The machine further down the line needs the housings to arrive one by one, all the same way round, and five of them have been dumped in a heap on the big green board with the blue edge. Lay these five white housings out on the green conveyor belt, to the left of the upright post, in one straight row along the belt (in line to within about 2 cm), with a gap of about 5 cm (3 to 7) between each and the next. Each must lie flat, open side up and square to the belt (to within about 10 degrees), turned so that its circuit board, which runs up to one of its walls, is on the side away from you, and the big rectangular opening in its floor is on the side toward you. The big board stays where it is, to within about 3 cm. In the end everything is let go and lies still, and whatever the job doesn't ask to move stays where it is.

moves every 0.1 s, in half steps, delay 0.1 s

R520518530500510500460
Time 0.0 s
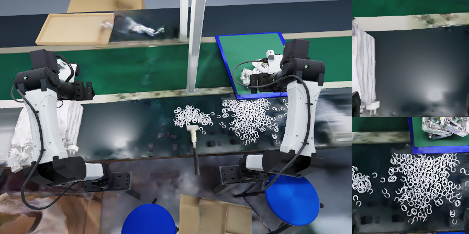C563 R583653363497588547600500506098 L405656355497589545600500505098

R539536559502520498460
R565562597502534498460
R580574625504542498469
R591574640508548497478
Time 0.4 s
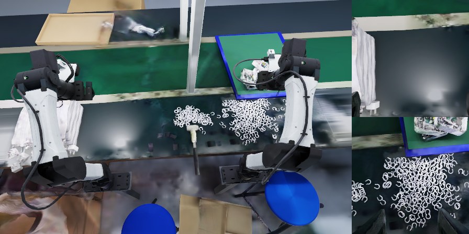C563 R588660370501589545600500497042 L405656355497589545600500505098

R595570644510550495493
R595566644513552493500
R597562642513552491500
R599552644517554491500
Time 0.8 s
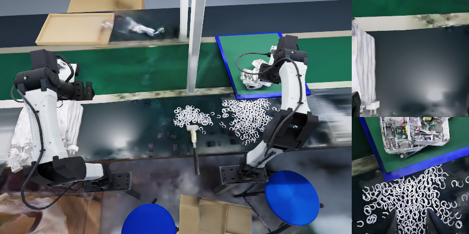C563 R600676390512591541597498474028 L405656355497589545600500505098

R601548644519554489500
R600548636517554489500
R596550628513552491500
R578538600511544493500
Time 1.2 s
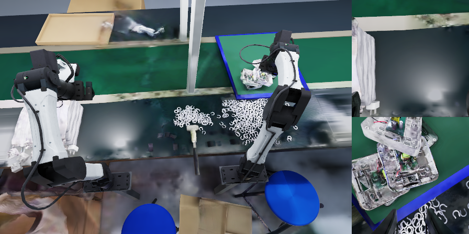C563 R614688412525588539588496452028 L405656355497589545600500505098

R563526571509536493500
R540512533504524494500
R527500514502516496500
R518500501500510498500
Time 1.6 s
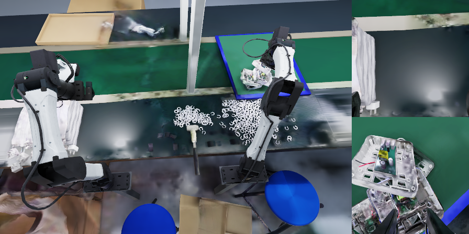C563 R621693424533586539580497440028 L405656355497589545600500505098

R514502499498508498500
R514506499498506498500
R512506499498506498500
R512506501498506498500
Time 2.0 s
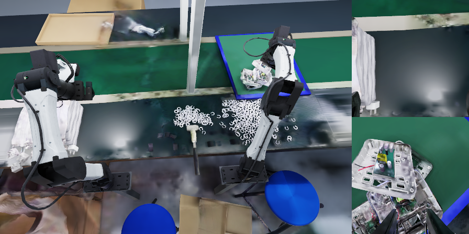C563 R622692425534586538578497438028 L405656355497589545600500505098

R510506501
R508504501
R504502498
hold
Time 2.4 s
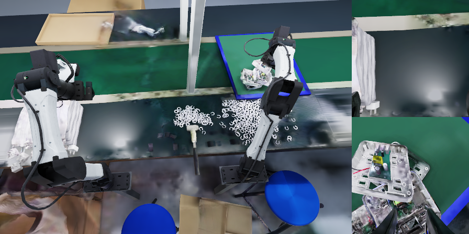C563 R623693425535586537577496436028 L405656355497589545600500505098

hold
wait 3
R518520526508502499500
R538538551516506499500
R558558577522510498500
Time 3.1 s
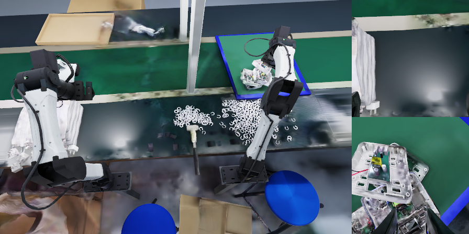C563 R625694426536586537576496435028 L405656355497589545600500505098

R569568592528512498500
R548570574520510500500
R524566554512506501500
R500544530504500502500
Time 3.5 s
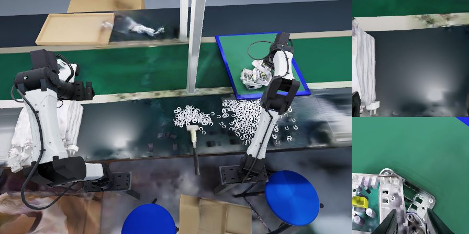C563 R634708435539583540572500430028 L405656355497589545600500505098

R491526515502498504500
R486514505500498504500
R484512503498498504500
R484512503498498504492
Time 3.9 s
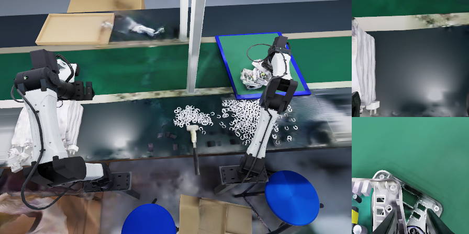C563 R635714436539584539571500429028 L405656355497589545600500505098

R484512503498496504492
R484510503
R484508503
R484510503
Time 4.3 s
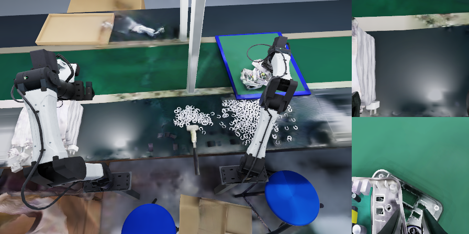C563 R635714436538584538571500429021 L405656355497589545600500505098

R484508503
R484508503498496502479
R486508503498496502479
R490508501498498502494
R492508499
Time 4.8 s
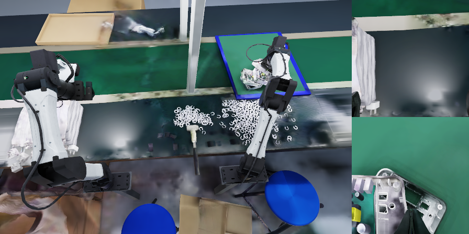C563 R634714437538584539571500430002 L405656355497589545600500505098

R492508499
R494508500
R494482500502498500499
R494456500508498499499
R496430498512498497499
R496404498516498495499
R492356495525498492499
R494312496535498487499
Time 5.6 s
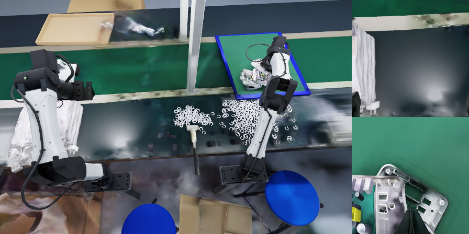C563 R632713436536585539572501430002 L405656355497589545600500505098

R459314461537492485499
R423334432537484483499
R385376405533478485499
R370398414535474483499
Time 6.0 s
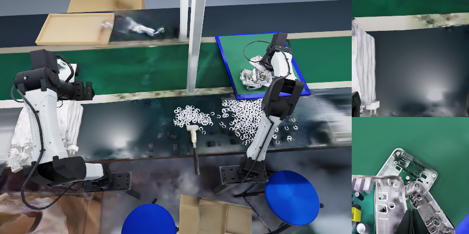C563 R621698425535582545576503435002 L405656355497589545600500505098

R370416416535474483499
R374422414535474485499
R381424410535476485499
R381426408537478485499
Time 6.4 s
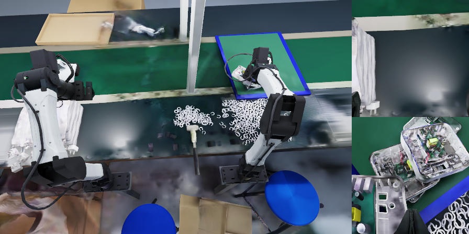C563 R594695406527579555587503452002 L405656355497589545600500505098

R379432410535480487499
R375444408533482489499
R373454412533486493499
R372466414531488494499
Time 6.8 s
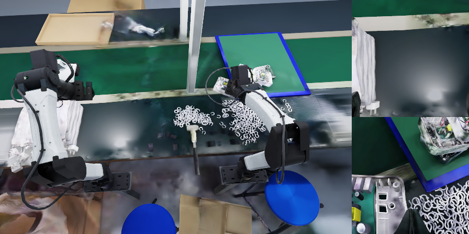C563 R568692388518573566596501472002 L405656355497589545600500505098

R370476421528490496499
R371484428528492498499
R368496441526496500499
R367508455526498502499
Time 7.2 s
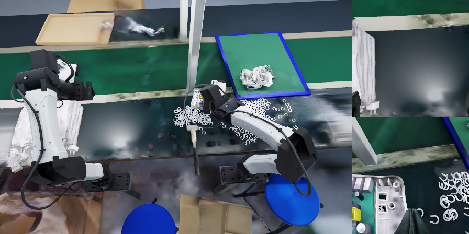C563 R539693372506568573600499492002 L405656355497589545600500505098

R363524481526498502499
R351520506529498508499
R339512533533498517499
R328512549532496521499
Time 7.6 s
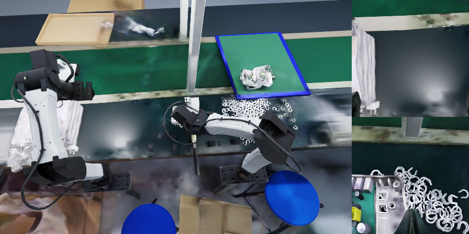C563 R515706363502568574599490506002 L405656355497589545600500505098

R333520553530494522499
R339526553528492522499
R380518547526496520499
R412508543525500518499
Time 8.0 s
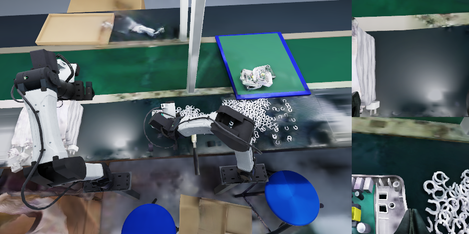C563 R489720366494564577599492514002 L405656355497589545600500505098

R453482536521504518499
R473464536521506516499
R486458529517508513499
R492458527515508511499
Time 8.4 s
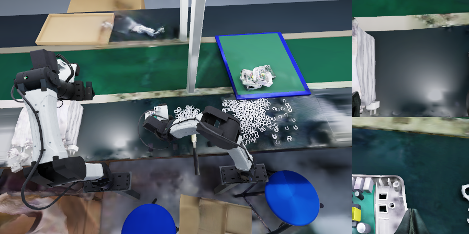C563 R481725368490561578598495517002 L405656355497589545600500505098

R494460526515508511499
R496460526515508511499
R496460526515508509499
R498464522513508509499
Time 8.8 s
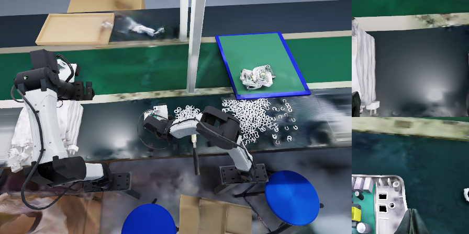C563 R480724369489560580599496516002 L405656355497589545600500505098

R499470518509506507499
R499478510506504504499
R500484506
R500488504
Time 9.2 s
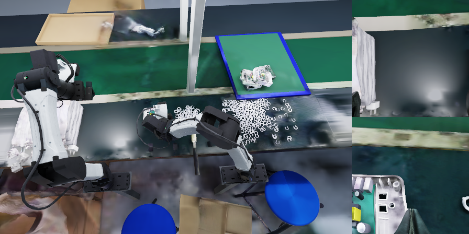C563 R480722371490556582599497514002 L405656355497589545600500505098

R500490502
R500492502
R500494502
R500494500
R500494500
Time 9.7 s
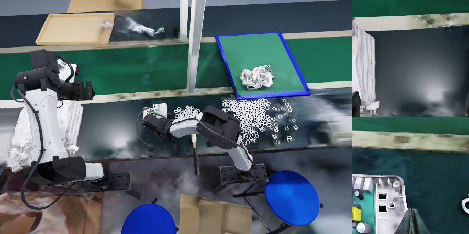C563 R480721371490555583599497513002 L405656355497589545600500505098

hold
hold
R500504498
R502504498
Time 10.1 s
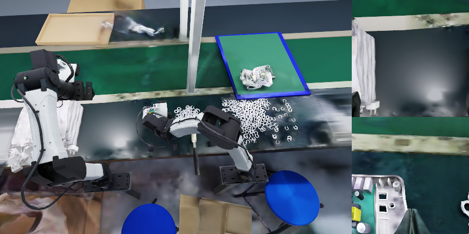C563 R480720371490555583599498513002 L405656355497589545600500505098

R500504498
R500504498
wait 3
R500526500
R500548504500502500499
R500558502
R504568500
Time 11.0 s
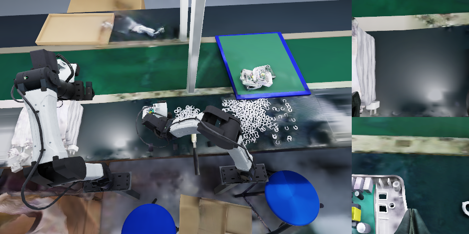C563 R479720372489554583599499513002 L405656355497589545600500505098

R508558499
R508544499
R510536499
R512538497
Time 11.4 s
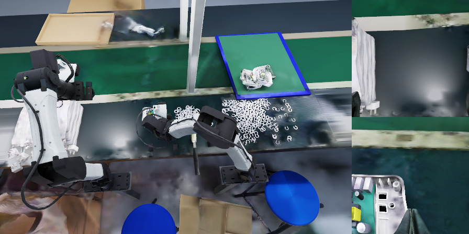C563 R478723372489554583599500513002 L405656355497589545600500505098

R512538497496502494515
R514540495496502494515
R514536495496502494511
R512526497498500494500
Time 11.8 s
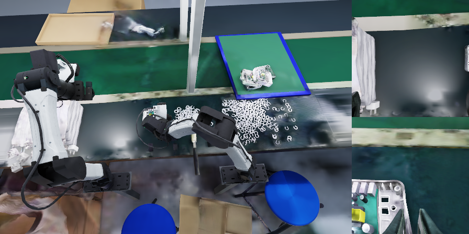C563 R479726372489554583599500513015 L405656355497589545600500505098

R508514499
R506510498
R502482498502500502500 L520514502500500500460
R498454500503500508500 L540528501500500500460
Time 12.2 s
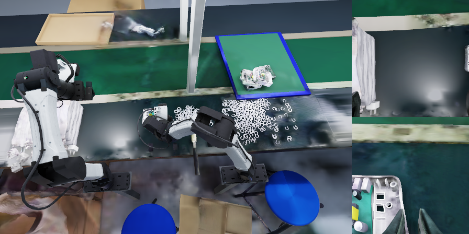C563 R479727372490554583599500512015 L405656355497590545600501505089

R494428502507500513500 L556540500502500500460
R490400503509500519500 L560534501508496499469
R516374501506502523500 L554528504512492501478
R546362496504504522500 L553526510512490499493
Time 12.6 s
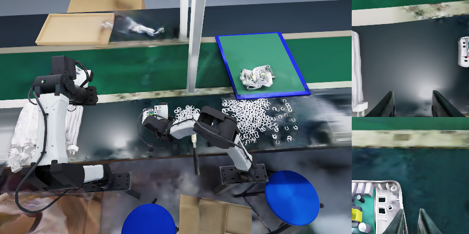C563 R480722372488553584599502512015 L415664355500591542600500501032

R600382484495506514513 L553528512510490499500
R632408476486506505513 L551530512510490499500
R655436470478506498507 L551530512510490499500
R661452469474506496500 L551528510512490499500
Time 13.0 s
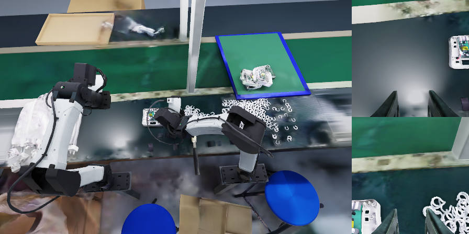C563 R496706371490553584599508507028 L426672355500591542600500500029

R662462477472506496500 L553526512512490499500
R662470487472504498500 L553528510512490499500
R660478501472502498500 L551528512512488499500
R656484508470498500500 L551530512510488499500
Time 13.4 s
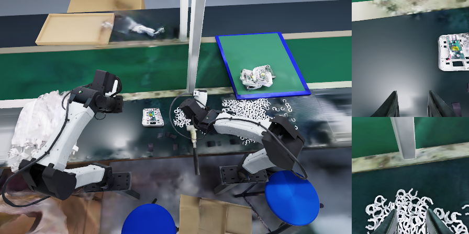C563 R525699370499562578600508496028 L436679355500590544600500500029

R647486518472496502500 L553532514510488499500
R641488523472492504500 L553536514508490499500
R632488529473488506500 L553540514508490499500
R623484538477484510500 L553540512508490499500
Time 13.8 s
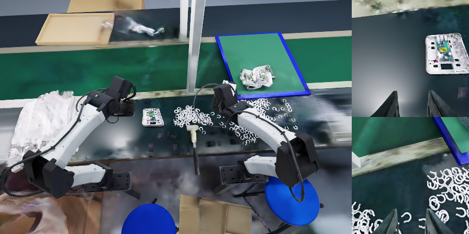C563 R557698376508573568598506482028 L445685355500589545600500501029

R612470555483482513500 L555538514508490499500
R609468567487482515500 L557538515508490499500
R607470571489482515500 L557540515508490499500
R611470573489484515500 L555540512508490499500
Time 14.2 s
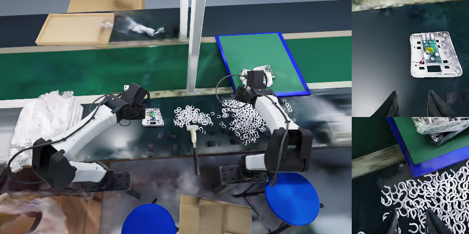C563 R583698384508582557596508474028 L455692356500589546600500501029

R610468575491484515500 L555540512508490499500
R614468575491486515500 L555540512508492499500
R615472571491488515500 L555540510508492499500
R617476571491490517500 L555542510508492501500
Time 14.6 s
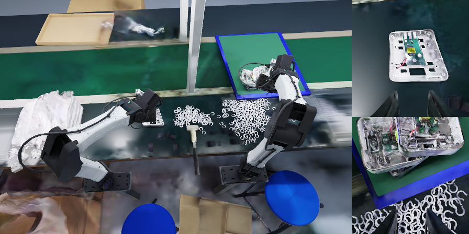C563 R608697397505586550595511470028 L465700356500588547600499502029

R607486571491492517500 L555542510508492501500
R597496570491492517500 L557542511506492500500
R556508553493490515500 L553534512508492499500
R521514540495488514500 L549524514508492497500
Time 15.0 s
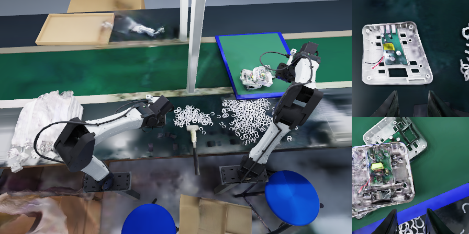C563 R632698411503589546593514467028 L474709356499588547600501502029

R489506515497488512500 L537504517510494497500
R481490513501490508500 L525490518510494497500
R479478510506490506500 L515484517510494497500
R483472513508492505500 L509486515508496499500
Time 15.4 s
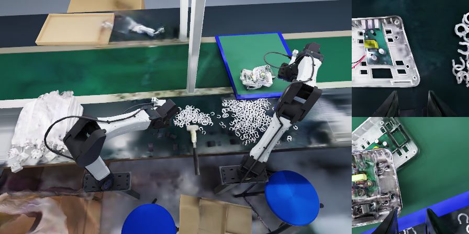C563 R636703413499591541593516467028 L479713356499588548600499504029

R483474515508492505500 L507488511506496500500
R483478513508492505500 L505488508
R483478513508492505500 L505490508
R481478513508492505500 L504492506
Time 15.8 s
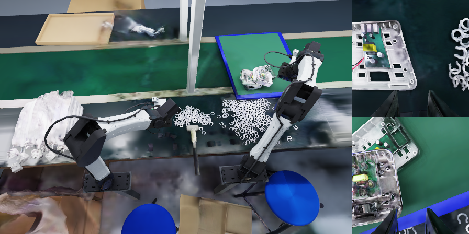C563 R636703413499591542593516467028 L480712357499587550600498505029

R485478511506492504500 L498496502
R487484509504494502500 L496500500
R490492505 L496502498
R492502501
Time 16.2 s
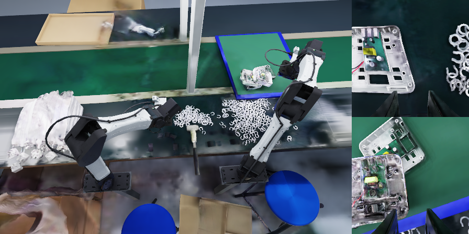C563 R634700415497590544594518470028 L480711358498586551600499506029

R494504498
R500504498
R502504498
R502504498
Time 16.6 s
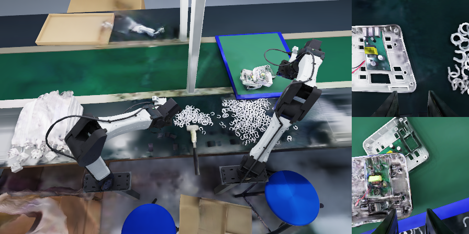C563 R633700415496590544594519471028 L480711358498586551600499506029

R502504498
R502504498
R502504498
R502504498
hold
R502504498
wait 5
R502516520506496500500 L494512522502496496500
R501532538510492501500 L491524543504490494500
